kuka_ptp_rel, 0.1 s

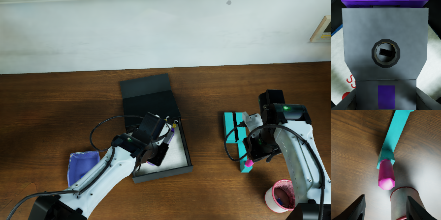R joints -4 101 85 -76 1 -21, 320 -277 155, -1 -1 -100, 29 -96 1, 40. L joints -32 105 75 -36 -1 -2, 369 28 102, 33 -20 -92, -50 -86 0, 44. Camera 60 -7 941, 47 0 -88, -3 -100 -1

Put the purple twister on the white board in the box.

R: GRIP(39.6)
L: PTP_REL {A1 0.05, A2 0.22, A3 -0.07, A4 0.38, A5 0.19, A6 0.02}
L: GRIP(33.1)
